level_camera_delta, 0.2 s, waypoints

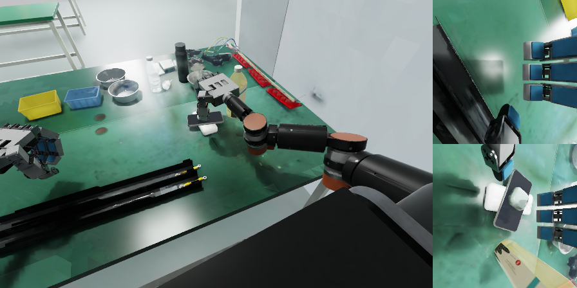R -44 513 662, -2 100 10, -7 10 -99, 65, tips -100 -55 142, -115 -135 144, -88 -151 140, -63 -170 138. L -481 491 368, 4 100 2, -42 0 91, 16, tips -100 71 132, -89 99 125, -62 112 121, -35 125 114. Base. Head -26 47. Camera 616, 0 73 68, 100 0 0

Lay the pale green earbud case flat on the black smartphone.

R518493450499500500502t501500500i500500500m500500500 L500500500500500500501t500500500i500499499m500499499r500499499 B500500500 E500500
